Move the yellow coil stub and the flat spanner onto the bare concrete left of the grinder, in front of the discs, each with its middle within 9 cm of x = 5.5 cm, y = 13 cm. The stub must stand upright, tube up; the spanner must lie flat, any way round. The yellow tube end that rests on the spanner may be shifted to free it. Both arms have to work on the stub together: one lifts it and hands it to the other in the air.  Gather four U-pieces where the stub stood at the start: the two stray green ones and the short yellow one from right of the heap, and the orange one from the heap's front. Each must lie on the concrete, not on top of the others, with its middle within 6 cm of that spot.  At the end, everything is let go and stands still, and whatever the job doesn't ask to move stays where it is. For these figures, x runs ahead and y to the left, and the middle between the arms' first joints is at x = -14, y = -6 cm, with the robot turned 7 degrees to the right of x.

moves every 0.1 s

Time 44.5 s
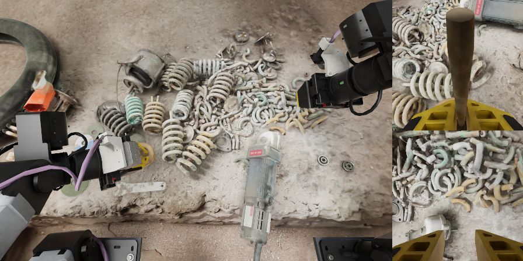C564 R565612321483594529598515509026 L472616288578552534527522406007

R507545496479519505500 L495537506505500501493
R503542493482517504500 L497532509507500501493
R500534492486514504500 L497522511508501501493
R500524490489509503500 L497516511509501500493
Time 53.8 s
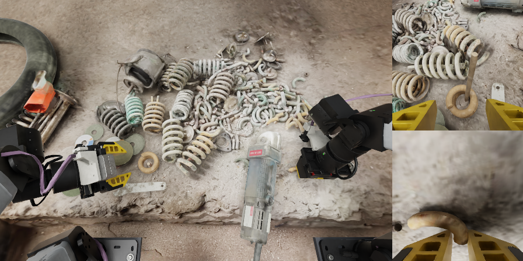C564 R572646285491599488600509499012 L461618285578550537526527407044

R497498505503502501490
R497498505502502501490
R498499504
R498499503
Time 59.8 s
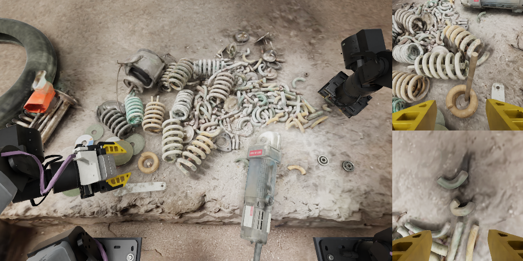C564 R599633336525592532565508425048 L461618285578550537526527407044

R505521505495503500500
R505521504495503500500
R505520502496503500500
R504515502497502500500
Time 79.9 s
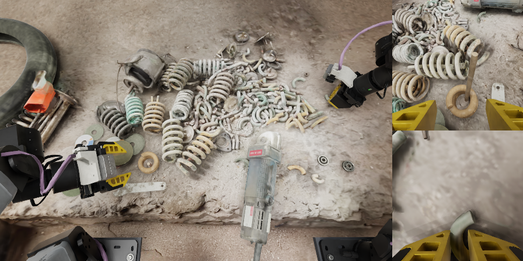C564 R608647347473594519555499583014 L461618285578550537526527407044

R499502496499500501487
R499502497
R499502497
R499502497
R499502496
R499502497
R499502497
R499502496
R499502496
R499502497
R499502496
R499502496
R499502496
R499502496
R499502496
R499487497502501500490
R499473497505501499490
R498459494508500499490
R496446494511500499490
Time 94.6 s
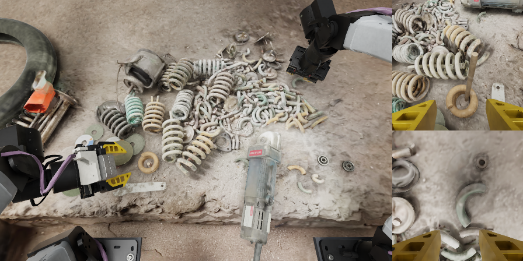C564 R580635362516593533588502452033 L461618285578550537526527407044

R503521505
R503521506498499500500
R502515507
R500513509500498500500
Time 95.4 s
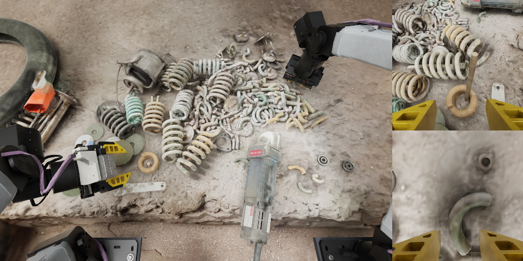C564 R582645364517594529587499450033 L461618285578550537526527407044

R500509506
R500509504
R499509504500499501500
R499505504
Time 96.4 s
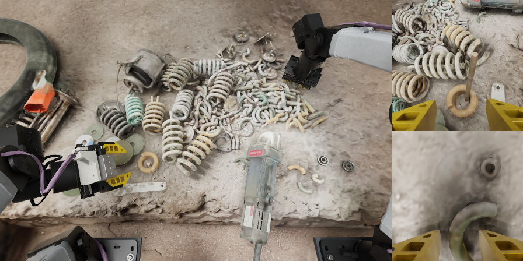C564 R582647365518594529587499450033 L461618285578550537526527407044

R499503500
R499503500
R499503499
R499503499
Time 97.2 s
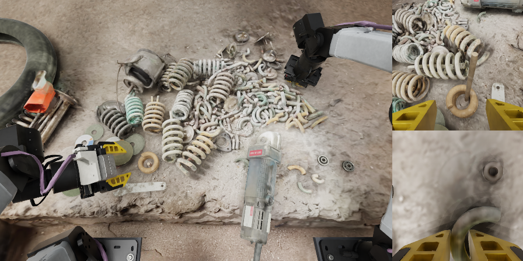C564 R582647366517594530587500451014 L461618285578550537526527407044

R499503498499500500486
R499503498498500500486
R499503498499500500486
R499502498
R499503497
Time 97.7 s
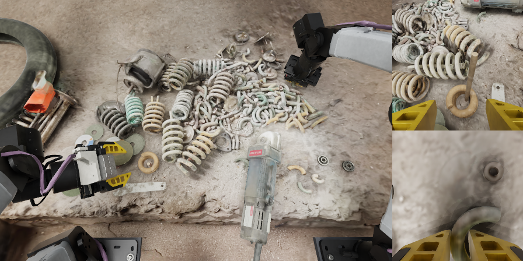C564 R582647366517594529587500451015 L461618285578550537526527407044

R499502497
R499502498
R500502498
R500502498
R500502498
R500502498
R500502498
R500502498
R500502498
R501502498
R501502498
R500488498502500500490
R500473498504499501490
R500459498507499501490
R500445499509500501490
R499434495511498501490
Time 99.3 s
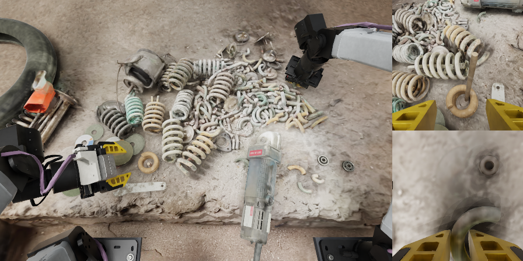C564 R582645364516594530587501451015 L461618285578550537526527407044

R499425492514496501490
R498433481514492501490
R496444475514489500490
R493458471513487500490
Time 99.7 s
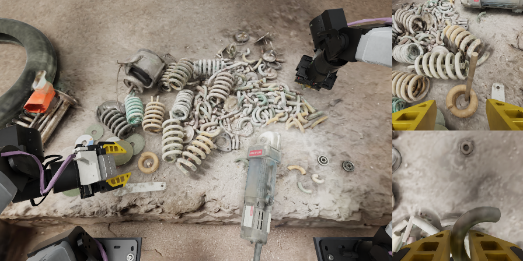C564 R583636353513593534590504456015 L461618285578550537526527407044

R490464472513485500490
R489466474514484500490
R488464476515484500490
R489463477516484500490
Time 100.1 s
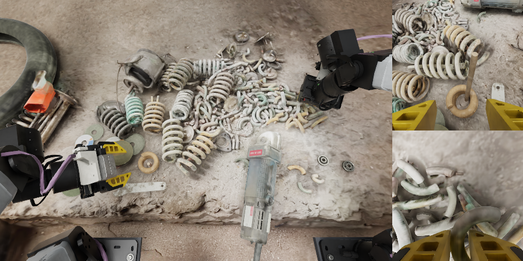C564 R581636338508593536595504469015 L461618285578550537526527407044

R489464478516484500490
R489467477515484501490
R489469476515484501490
R489470475514484501490
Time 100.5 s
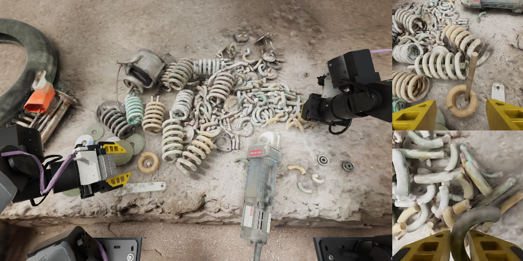C564 R580634324501591541598506484015 L461618285578550537526527407044

R489471474514484500490
R489472474514484500490
R489475473513484500490
R490479474512486500490
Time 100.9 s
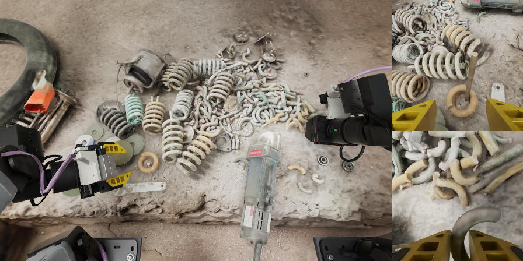C564 R578633313496590544600506497015 L461618285578550537526527407044

R490482475512487501490
R491488477511489501490
R492491479510491501490
R492494484508493500490
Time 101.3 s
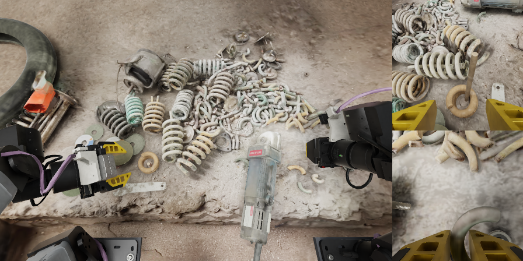C564 R576635299490589546599506509015 L461618285578550537526527407044

R493496487507495500490
R495501494504497499490
R497504500501499498490
R498499507
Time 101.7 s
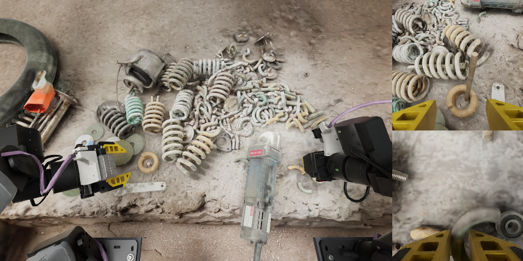C564 R575641293490591539599504514015 L461618285578550537526527407044

R497497511502500498490
R497495513503501498490
R497495514502501498490
R496491517504501499490
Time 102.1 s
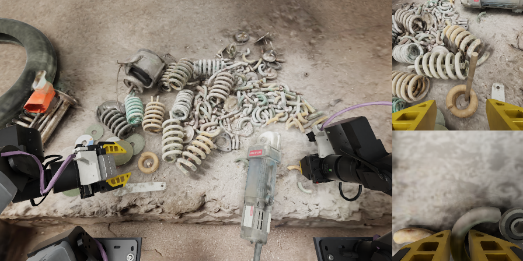C564 R576646292495594533599501514015 L461618285578550537526527407044

R495491516504500500490
R494490516504500500490
R494490517504500500490
R495493515503500500490
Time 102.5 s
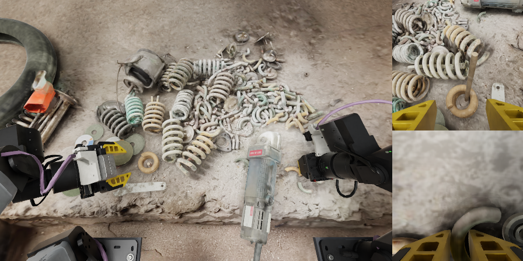C564 R576647293496595530599500514015 L461618285578550537526527407044

R495493513503500500490
R496493511504500501490
R497493510504500501490
R497493509505500501490
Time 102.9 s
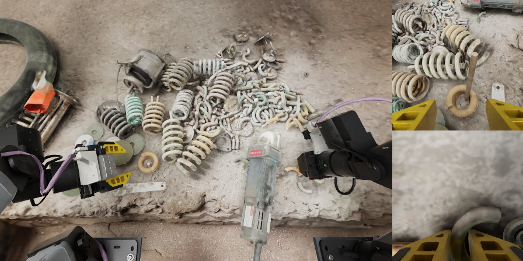C564 R575647294497596529599499514015 L461618285578550537526527407044

R497493509505500501490
R497493509505500501490
R497492509505500501490
R497493509505500501490
R497493509505500501490
R497493509505500501490
R497493509505500501490
R497493509505500501490
R497493509505500501490
R497488509505500501490
R497484509505500501490
R497487509505500501490
R497490509505500501490
R497491509505500501490
R497491509505500501490
R497491509505500501490
R497491509505500501490
R497491509505500501490
R497491509505500501490
R497491509505500501490
R497491508504500501490
R498492507503500501490
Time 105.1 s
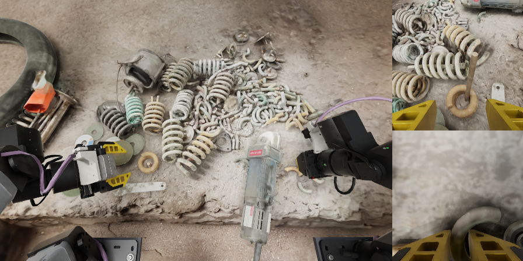C564 R575646295496595531599500514015 L461618285578550537526527407044

R499493506
R499495505
R500497503
hold
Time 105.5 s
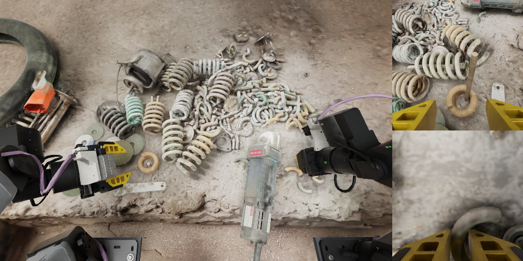C564 R574645296495594533599500514015 L461618285578550537526527407044

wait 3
R501504499
R501508499
R501508499500500499515
R501508498500500499515
R502508496499500499513
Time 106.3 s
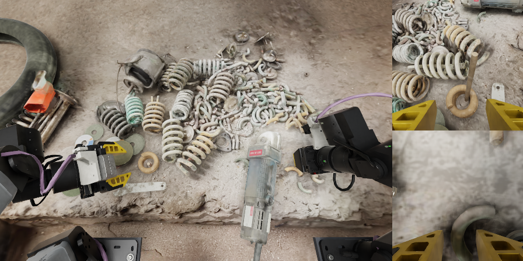C564 R574645297495594535599500514028 L461618285578550537526527407044

R502509495
R503509494
R503509494
R502494494504500502500
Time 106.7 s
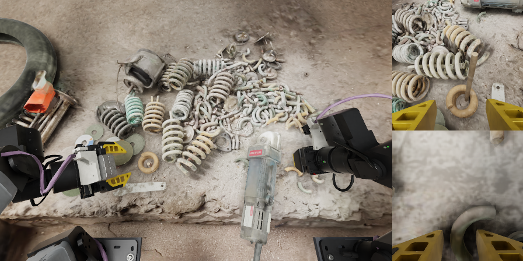C564 R574646297495594534599500514028 L461618285578550537526527407044

R501477496511500505500
R502461500513500506500
R504453503512500505500
R511458500500500500500
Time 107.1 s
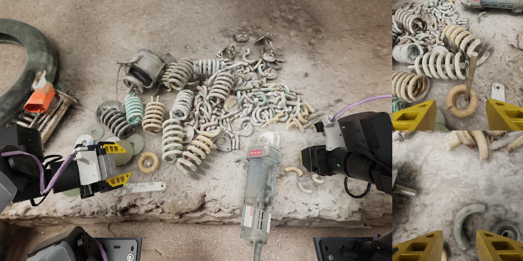C564 R575635297490588547599504514028 L461618285578550537526527407044

R516460499492500497500
R517459498486499495500
R518462493483497495500
R512478488484496496500
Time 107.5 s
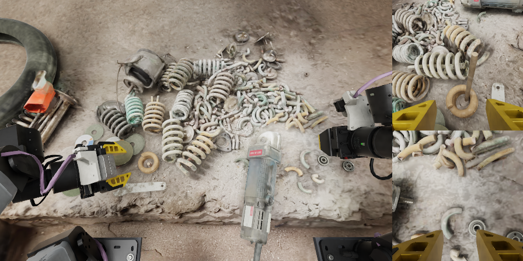C564 R581621301496591541599500510028 L461618285578550537526527407044

R506492485488496498500
R500501484491496499500
R499501488494497501500
R498499494497497501500
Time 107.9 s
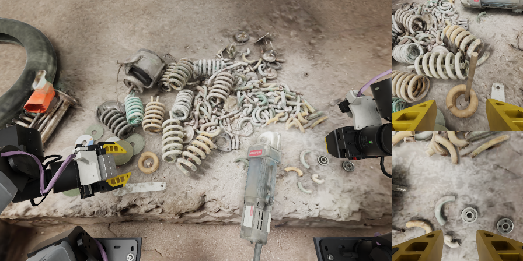C564 R582621298498594534599498512028 L461618285578550537526527407044

R497498496498498502500
R496497498
R497496500
R498496502
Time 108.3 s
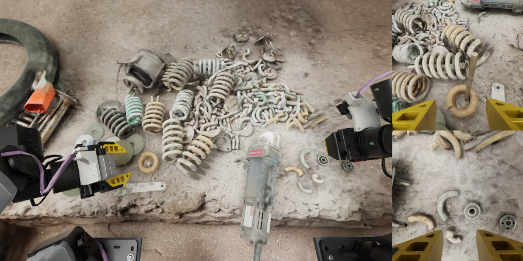C564 R582620297496595532599499513028 L461618285578550537526527407044

R499497502
hold
hold
hold
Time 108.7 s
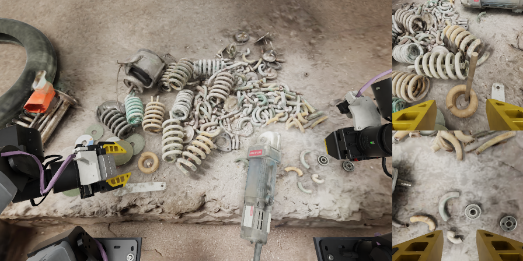C564 R582620297496595532599500514028 L461618285578550537526527407044

hold
hold
hold
hold
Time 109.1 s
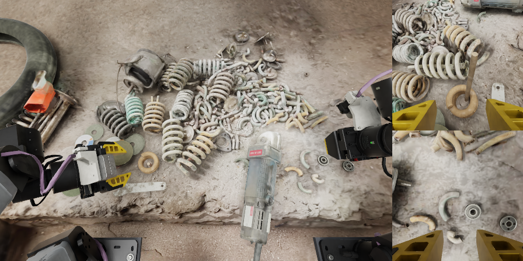C564 R582620297496595532599500514028 L461618285578550537526527407044

hold
hold
hold
hold
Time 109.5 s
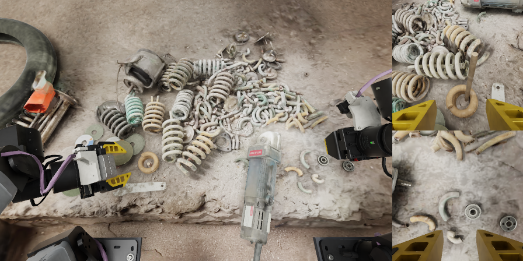C564 R582620297496595532599500514028 L461618285578550537526527407044

done
